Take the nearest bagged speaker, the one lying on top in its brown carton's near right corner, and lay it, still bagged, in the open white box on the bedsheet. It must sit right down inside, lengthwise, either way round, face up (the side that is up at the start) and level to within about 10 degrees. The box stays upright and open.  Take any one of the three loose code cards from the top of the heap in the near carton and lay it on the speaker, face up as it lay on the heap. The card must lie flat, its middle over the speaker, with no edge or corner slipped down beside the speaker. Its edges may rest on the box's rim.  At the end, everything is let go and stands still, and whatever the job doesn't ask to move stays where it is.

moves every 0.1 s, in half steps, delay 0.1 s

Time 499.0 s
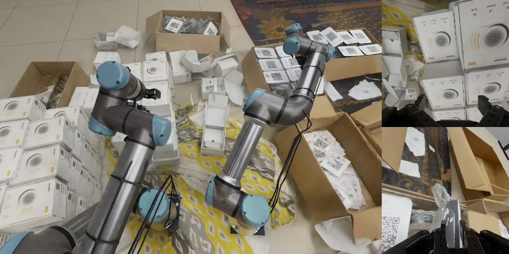C558 R671710456555570454505443418026 L450661386504586550400501507088

R459384484512504502490
R444388473510508503490
R410416446508518503490
R380442421506526504490
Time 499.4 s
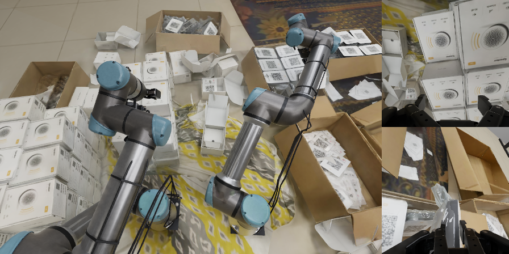C558 R667697454553573456504446416026 L450661386504586550400501507088

R354470399502536506490
R335488383500544506490
R322500372498556507490
R313504365497566508490
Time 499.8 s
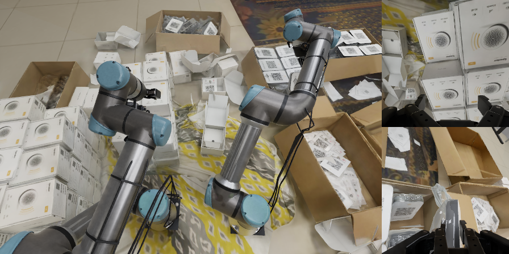C558 R651691444545575451494448415026 L450661386504586550400501507088

R307508361496578510490
R303508361496588510490
R300508360496596512490
R298506361494602513490
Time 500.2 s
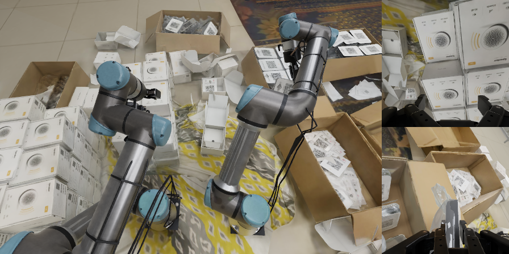C558 R628692428525576440471447421026 L450661386504586550400501507088

R297506361495604515490
R298506361495606515490
R297506361495606515490
R297506363495606515490
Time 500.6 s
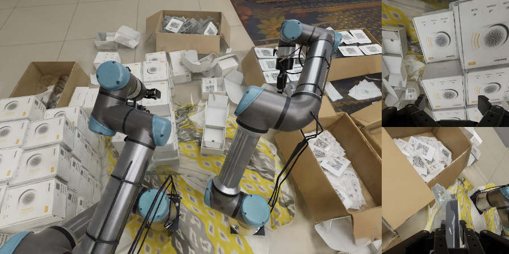C558 R604693411493575435444443440026 L450661386504586550400501507088

R298508365495606515490
R298508365495606515490
R301516372495602515490
R303522378494598513490
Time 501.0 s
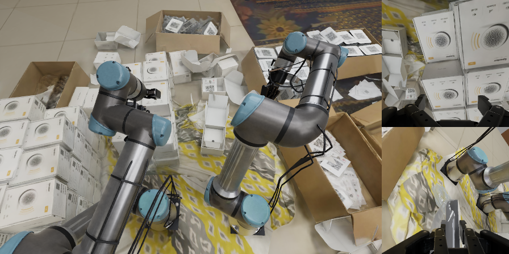C558 R579693394461573444427439470026 L450661386504586550400501507088

R318540400496582512490
R332554423497568510490
R349578450498548507490
R362594471498534505490
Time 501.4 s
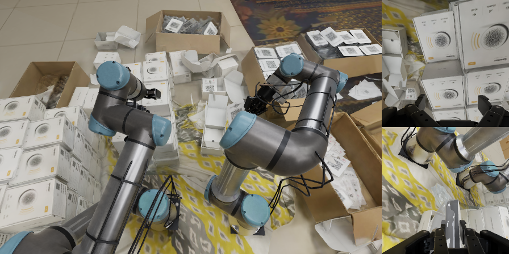C558 R557697381441570461424435498026 L450661386504586550400501507088

R372610486499520503490
R379618499499510503490
R398606504
R416592505
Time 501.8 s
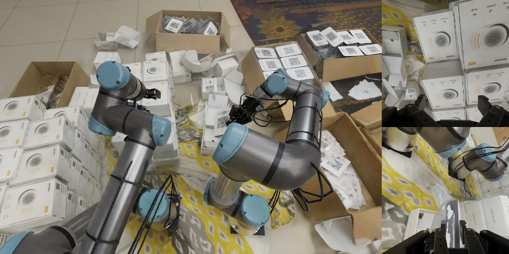C558 R541709379436569467425434506026 L450661386504586550400501507088

R443566503
R464542501
R481524501
R489514500
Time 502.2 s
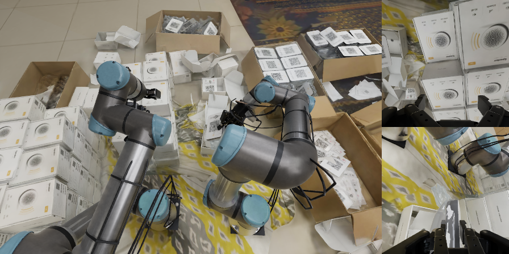C558 R533718380435569467426433506026 L450661386504586550400501507088

R496508500
R497506499
R497504499
R498504501
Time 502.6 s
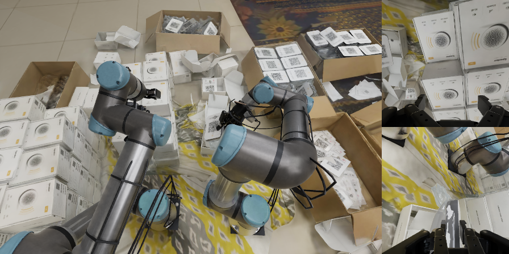C558 R532719380435569467426433506026 L450661386504586550400501507088

R498504501
R500504500
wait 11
R495520498502502499490
R491542495
R491558493504504500490
R491568493
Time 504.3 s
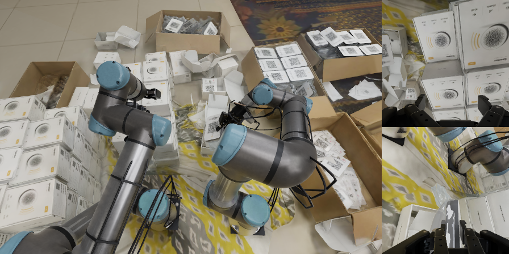C558 R532721380435569468426433507026 L450661386504586550400501507088

R491568495
R495566498
R496562500
R497560499
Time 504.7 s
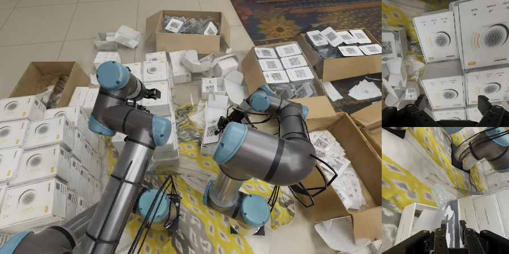C558 R531729379435569470426433507026 L450661386504586550400501507088

R498558501
R498556501
R498554501
R498552501
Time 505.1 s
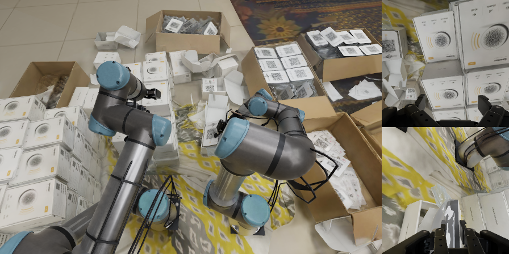C558 R531736379434569470426433507026 L450661386504586550400501507088

R498540501
R497526499
R497516499
R497508499
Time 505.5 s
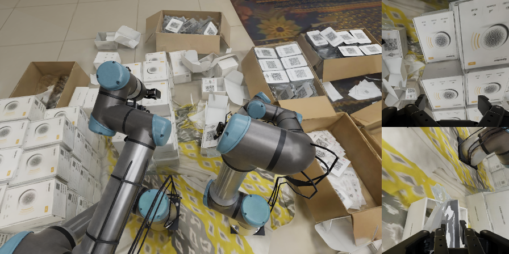C558 R531741379434569470426433507026 L450661386504586550400501507088

hold
hold
hold
hold
R496496500500500500540
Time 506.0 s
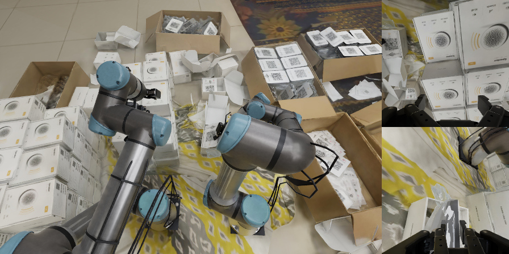C558 R531742379434569470426433507026 L450661386504586550400501507088

R492492501500500500540
R492488501500500500540
R494484500500500500540
R508476499500500496539
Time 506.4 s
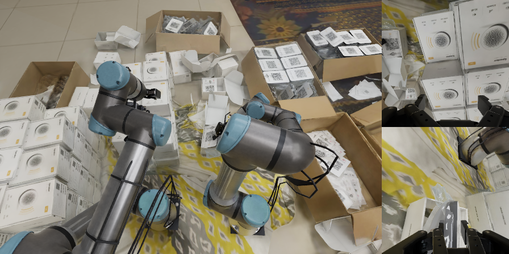C558 R530742379434569470426433507039 L450661386504586550400501507088

R521466498499500492523
R531460496497500488508
R538454493499500486505
R545438493497500488500
